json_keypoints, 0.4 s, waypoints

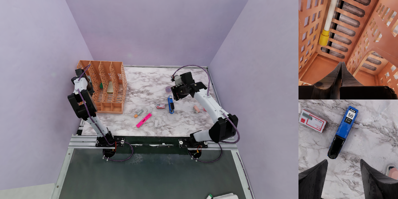R 298 -183 171, 45 26 -85, 51 -86 0, 51. L 348 500 81, 26 22 -94, 34 -93 -13, 0. Camera -180 34 939, 50 -1 -86, 1 -100 2
{"right": {"points": [243.3, -214.4, 273.6, 279.8, -152.1, 171.4, 315.6, -213.3, 171.5]}, "left": {"points": [317.6, 473.8, 193.9, 351.8, 491.1, 79.7, 345.0, 509.8, 82.3]}}

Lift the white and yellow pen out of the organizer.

{"right": {"points": [243.4, -214.4, 273.6, 279.7, -152.0, 171.3, 315.7, -213.5, 171.5]}, "left": {"points": [314.2, 490.7, 189.5, 350.0, 507.3, 75.7, 346.0, 526.6, 79.0]}}
